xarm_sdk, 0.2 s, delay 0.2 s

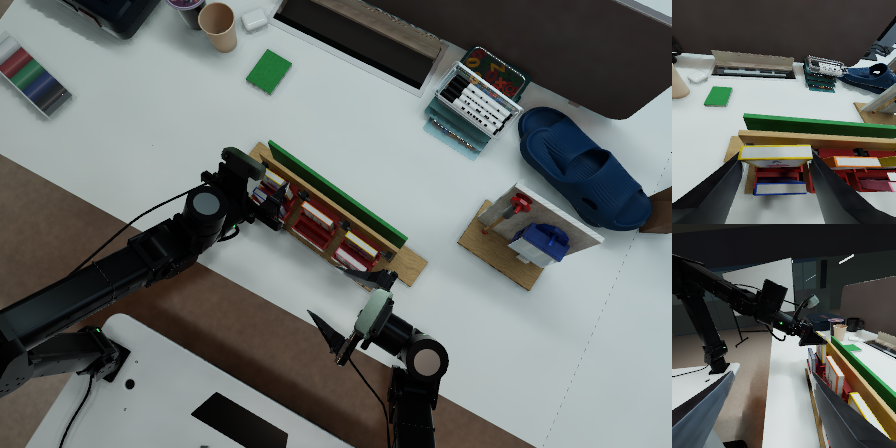R 304 -25 219, 6 100 7, 99 -5 -11, 82. L 433 166 166, 86 -17 -48, -12 -98 14, 63. Camera 248 -73 1126, 17 10 -98, 48 -87 0
right.set_servo_cartesian([304.1, -24.7, 218.6, -58.9, -82.5, -34.3])
right.set_gripper_position(795)
left.set_servo_cartesian([433.5, 166.5, 166.3, 163.3, -59.8, 7.8])
left.set_gripper_position(613)

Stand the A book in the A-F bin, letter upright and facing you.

right.set_servo_cartesian([304.1, -24.6, 218.6, -58.5, -82.5, -34.7])
right.set_gripper_position(802)
left.set_servo_cartesian([433.6, 164.7, 152.4, 166.7, -60.7, 4.0])
left.set_gripper_position(489)
